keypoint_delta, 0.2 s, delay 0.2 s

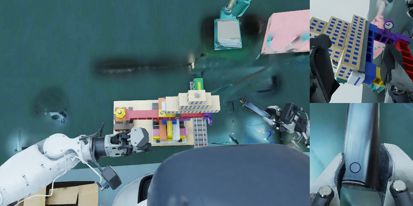R 435 1026 230, -77 48 43, 49 0 87, 30. L -23 761 89, 99 -9 9, 12 93 -36, 43. Camera 1050, 0 97 26, 100 0 0

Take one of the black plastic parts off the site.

R500500500486500475514500526 L500500500501504498499496502
